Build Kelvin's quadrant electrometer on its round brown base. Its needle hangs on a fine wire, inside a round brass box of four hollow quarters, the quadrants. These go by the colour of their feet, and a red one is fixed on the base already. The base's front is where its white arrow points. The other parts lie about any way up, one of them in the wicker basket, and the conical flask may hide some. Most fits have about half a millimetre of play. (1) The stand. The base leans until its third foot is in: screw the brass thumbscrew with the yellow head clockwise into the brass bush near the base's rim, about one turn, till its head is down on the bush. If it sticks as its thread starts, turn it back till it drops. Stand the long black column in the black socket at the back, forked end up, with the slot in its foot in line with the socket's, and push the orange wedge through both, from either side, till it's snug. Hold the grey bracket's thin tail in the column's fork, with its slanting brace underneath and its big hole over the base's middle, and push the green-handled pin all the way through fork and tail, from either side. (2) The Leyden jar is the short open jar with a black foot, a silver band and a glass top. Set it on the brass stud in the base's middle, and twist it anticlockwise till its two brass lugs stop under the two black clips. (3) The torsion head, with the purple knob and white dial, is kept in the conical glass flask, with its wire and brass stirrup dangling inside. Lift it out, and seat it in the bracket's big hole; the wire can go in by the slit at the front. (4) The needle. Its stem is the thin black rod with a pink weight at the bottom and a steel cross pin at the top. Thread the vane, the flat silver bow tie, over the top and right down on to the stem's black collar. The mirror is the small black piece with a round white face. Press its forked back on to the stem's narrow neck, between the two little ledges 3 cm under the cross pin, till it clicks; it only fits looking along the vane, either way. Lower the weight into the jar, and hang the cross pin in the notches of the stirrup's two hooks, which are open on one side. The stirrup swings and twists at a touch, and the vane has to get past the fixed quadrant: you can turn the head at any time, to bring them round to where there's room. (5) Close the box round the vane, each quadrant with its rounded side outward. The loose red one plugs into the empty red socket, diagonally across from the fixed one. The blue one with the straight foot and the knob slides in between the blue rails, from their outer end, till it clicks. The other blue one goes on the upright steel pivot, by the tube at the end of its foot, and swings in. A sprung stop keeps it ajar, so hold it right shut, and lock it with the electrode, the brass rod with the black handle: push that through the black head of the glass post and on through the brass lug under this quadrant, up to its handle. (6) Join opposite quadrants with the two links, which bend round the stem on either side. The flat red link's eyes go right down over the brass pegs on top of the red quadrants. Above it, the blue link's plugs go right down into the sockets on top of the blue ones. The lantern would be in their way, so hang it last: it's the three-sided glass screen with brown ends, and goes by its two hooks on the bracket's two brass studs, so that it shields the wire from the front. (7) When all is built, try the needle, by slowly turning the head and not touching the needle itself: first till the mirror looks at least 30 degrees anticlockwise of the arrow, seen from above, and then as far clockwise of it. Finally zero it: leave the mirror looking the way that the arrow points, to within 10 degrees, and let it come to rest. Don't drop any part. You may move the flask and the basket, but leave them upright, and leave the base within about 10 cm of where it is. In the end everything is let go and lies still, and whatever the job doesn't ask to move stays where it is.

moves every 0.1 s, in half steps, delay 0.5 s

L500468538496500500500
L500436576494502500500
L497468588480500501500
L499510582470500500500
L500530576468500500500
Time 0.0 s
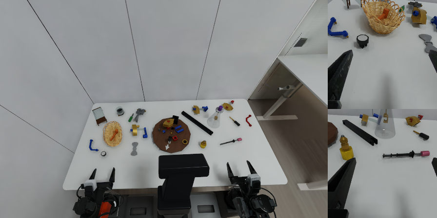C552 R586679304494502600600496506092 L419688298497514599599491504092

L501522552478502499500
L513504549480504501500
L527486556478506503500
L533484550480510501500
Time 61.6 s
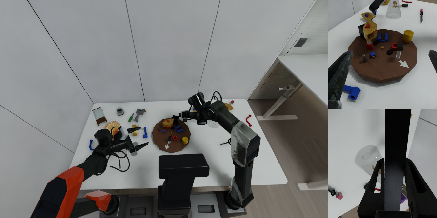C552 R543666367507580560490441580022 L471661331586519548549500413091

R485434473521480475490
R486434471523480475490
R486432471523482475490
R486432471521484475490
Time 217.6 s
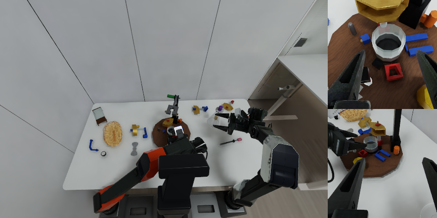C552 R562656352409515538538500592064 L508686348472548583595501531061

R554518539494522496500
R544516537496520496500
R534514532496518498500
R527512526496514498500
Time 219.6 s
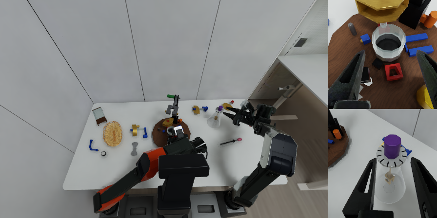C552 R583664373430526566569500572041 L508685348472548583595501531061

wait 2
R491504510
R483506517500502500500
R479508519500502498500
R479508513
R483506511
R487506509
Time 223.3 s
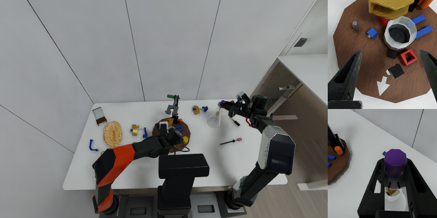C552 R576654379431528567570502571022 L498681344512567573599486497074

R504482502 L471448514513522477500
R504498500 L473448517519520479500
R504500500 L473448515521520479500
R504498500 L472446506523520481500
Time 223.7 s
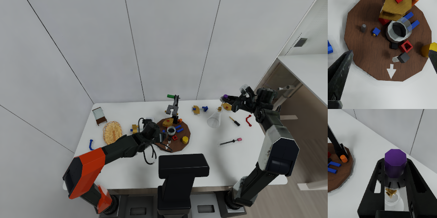C552 R576642379431527567570501571022 L488670340536567565593470478091

R504498500 L470446506525518485500
L470446500529516488500
L468448496531516488500
L468452490531516490500
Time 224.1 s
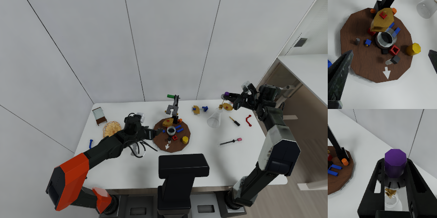C552 R576638379431526568570500571022 L484659342558553562582460458091

L467452488530514494500
L469454482532514496500
L469456480532514496500
L479474489520508497500
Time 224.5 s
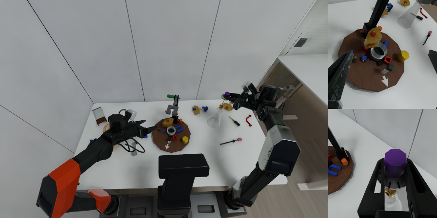C552 R576638379432526568570500571022 L479648341572535560569462439091

L482480491518504499500
L485480485520508499500
L483476483520508499500
L486484491512504499500
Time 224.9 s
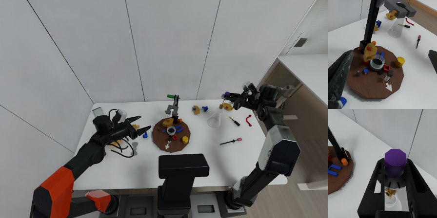C552 R576638379432526568570500571022 L474639338581519556559475423091

L490490491510502499500
L493490490512504501500
L493488488512504501500
L490488491512504501500
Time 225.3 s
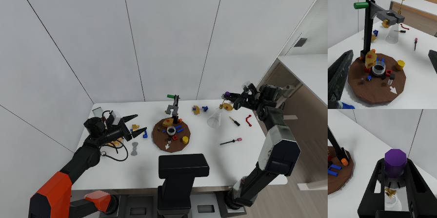C552 R576638379432526568570500571022 L471634335584510553554485417091

L491490489512504501500
L490492491510502501500
L494492494508502500500
L496496498
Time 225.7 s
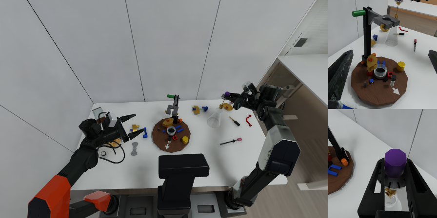C552 R576638379432526568570500571022 L469632333586506551551492415091

hold
hold
hold
hold
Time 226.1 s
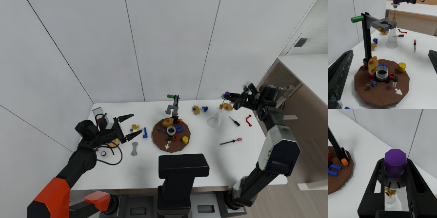C552 R576638379432526568570500571022 L468630331587503549549498413091

R477492483500494500490
R456484463500488500490
R439476448502482500490
R454478461504488498490
R454480461502488498490
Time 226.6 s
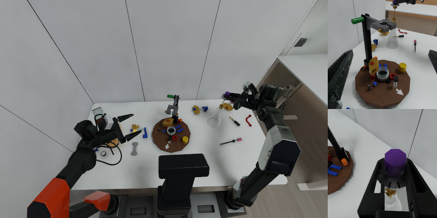C552 R576638379432526568570500571022 L467630331587503549549499413091

R446482455500486498490
R437478450502484498490
R433472448504484498490
R433474444502482500490
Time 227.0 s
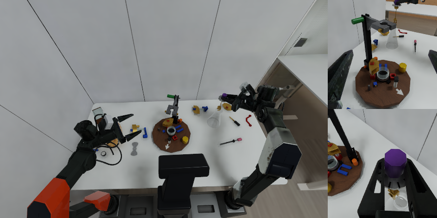C552 R570636374427526563566501575022 L467630331587503549549499413091

R433476444502482500490
R435478444502484500490
R433476444502482500490
R435478442500482500490
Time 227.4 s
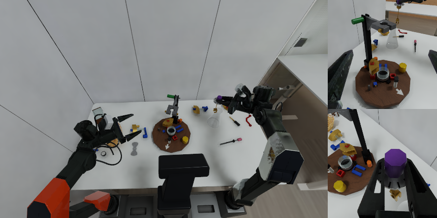C552 R561633367422527557559502581022 L467630331587503549549499413091

R435476444500484500490
R435474444502484500490
R435474442502482500490
R433478446500480500490
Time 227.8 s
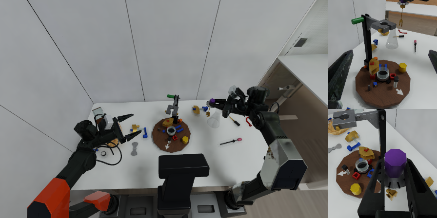C552 R549629358416526548550500587022 L467630331587503549549499413091

R429482452500480500490
R428486458500482500490
R423498472500486500490
R419508487498492500490
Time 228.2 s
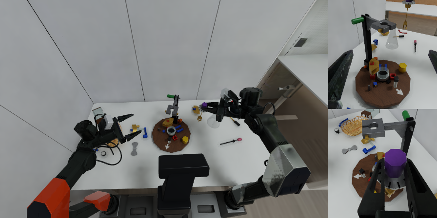C552 R538626349412527539541500591022 L467630331587503549549499413091

R416514493498494500490
R420520502498494500490
R430524506
R443526511
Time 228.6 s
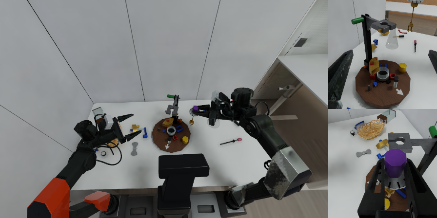C552 R525622341408526530531499595022 L467630331587503549549499413091

R453522509
R462516508
R472510504
R482508507
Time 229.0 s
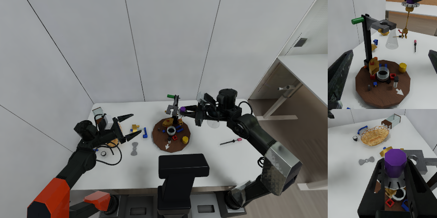C552 R512623341407525528529498596022 L467630331587503549549499413091

R487506511
R489506513
R489508515
R491508516
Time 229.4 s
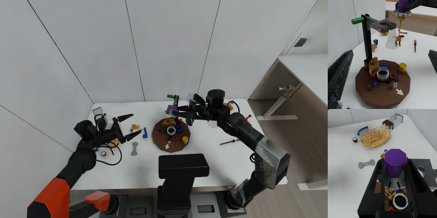C552 R504626343407526527528499596022 L467630331587503549549499413091

R491508516
R493506512
R498504506
hold
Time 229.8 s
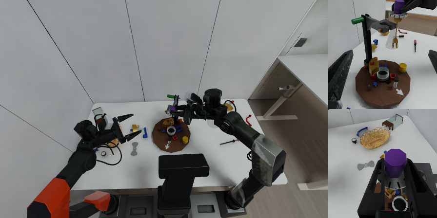C552 R502627345407526527528499596022 L467630331587503549549499413091

hold
hold
hold
R502502506
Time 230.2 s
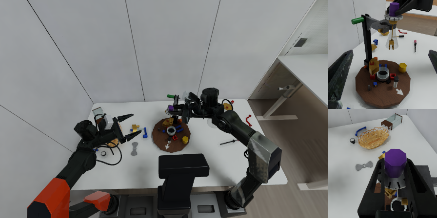C552 R501628347407526527528500596022 L467630331587503549549499413091

R505504512
R507506520
R507506524
R505504524
R505506522
R503504518
R503504518
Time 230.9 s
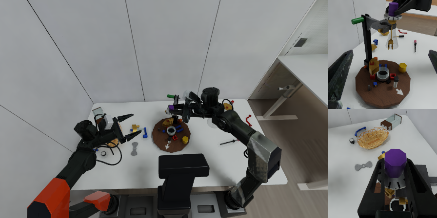C552 R502628348407526527528500596022 L467630331587503549549499413091

R503504516
R505504518
R503504512
R500504506
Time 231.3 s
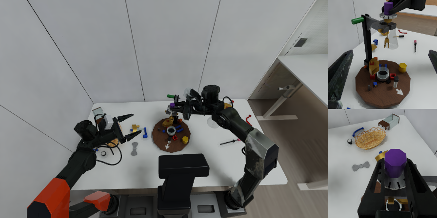C552 R503628351407526527528501596022 L467630331587503549549499413091

hold
hold
hold
R498498498500498500490
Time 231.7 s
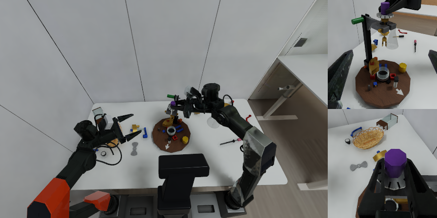C552 R504629354407526527528501596022 L467630331587503549549499413091

R496496496
R498496498
hold
hold
hold
